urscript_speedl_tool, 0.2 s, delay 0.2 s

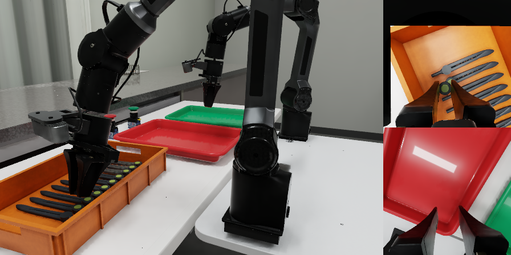R 50 170 910, -12 99 -5, -2 5 100, 31. L -189 236 475, -21 95 -22, -74 0 67, 20. Camera 293, 0 27 96, 100 0 0

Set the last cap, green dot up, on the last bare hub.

speedl(in_tool([0.002, -0.002, 0.003, 0.00, 0.00, -0.02]), a=5) # right
rq_move(177) # right
speedl(in_tool([0.001, 0.002, 0.000, -0.03, 0.00, 0.01]), a=5) # left
rq_move(218) # left
